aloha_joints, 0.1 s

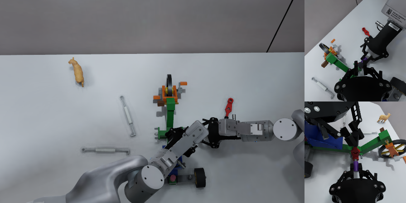R joints 51 37 -69 -63 31 -19 51, 495 -52 50, 12 89 -44, 95 2 30, 12. L joints -50 38 75 -113 -63 37 35, 469 -17 121, 70 -47 -54, -65 -72 -23, 13. Camera 110 81 1052, 44 0 -90, 1 -100 0
[-0.866, 0.667, 1.307, -1.979, -1.107, 0.645, 0.610, 0.18, 0.889, 0.652, -1.205, -1.095, 0.538, -0.328, 0.897, 0.18]

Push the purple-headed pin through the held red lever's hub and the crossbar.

[-0.866, 0.667, 1.307, -1.979, -1.107, 0.645, 0.610, 0.00, 0.889, 0.645, -1.207, -1.098, 0.534, -0.322, 0.887, 0.00]
